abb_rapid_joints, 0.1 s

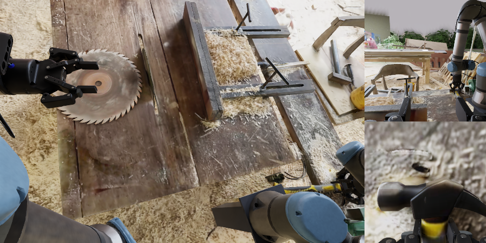R joints -160 -113 -145 -13 92 33, -5 -667 -88, 0 0 -100, -97 23 0, 33. L joints -65 -108 -101 -149 37 -182, 432 121 286, -21 -98 1, -98 21 0, 58. Camera 126 71 724, 33 -24 -91, -29 -95 14
T_ROB_R: MoveAbsJ [-160.4,-113.3,-145.1,-12.6,91.7,33.0], vmax, fine, tool0;
T_ROB_R: g_MoveTo 33.2;
T_ROB_L: MoveAbsJ [-64.5,-107.6,-101.4,-149.0,36.5,-181.7], vmax, fine, tool0;
T_ROB_L: g_MoveTo 58.0;

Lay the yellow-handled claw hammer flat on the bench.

T_ROB_R: MoveAbsJ [-160.3,-110.9,-145.0,-15.0,91.7,33.1], vmax, fine, tool0;
T_ROB_R: g_MoveTo 0.1;
T_ROB_L: MoveAbsJ [-65.4,-106.3,-102.4,-149.3,35.6,-181.8], vmax, fine, tool0;
T_ROB_L: g_MoveTo 57.5;
